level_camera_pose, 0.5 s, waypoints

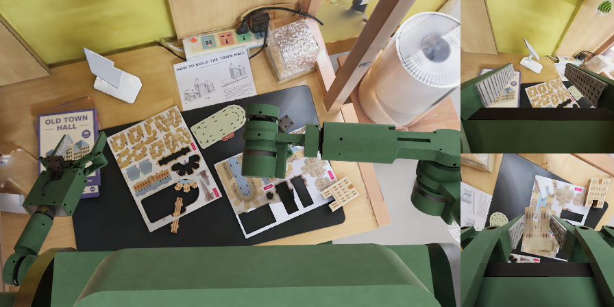R 106 1019 299, 16 98 14, 60 2 -80, 45. L -332 966 299, 13 48 87, 96 -28 0, 85. Camera 1160, 0 97 26, 100 0 0
R527755325516598514560502420045 L417742325513548587596472500085

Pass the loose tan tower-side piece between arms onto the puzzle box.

R527755325516598514560502420035 L499753322556561555575490435085
